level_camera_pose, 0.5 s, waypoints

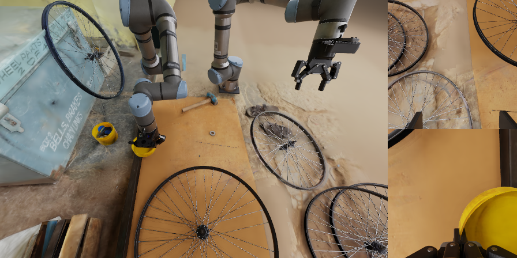R -183 708 396, 0 100 0, -100 0 5, 3. L 452 384 465, -1 88 -47, -100 1 5, 88. Camera 831, 2 81 58, 100 -3 0
R454677349500600500400500505003 L613596366499588453400501505088

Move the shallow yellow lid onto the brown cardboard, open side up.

R473695351500600500400500505000
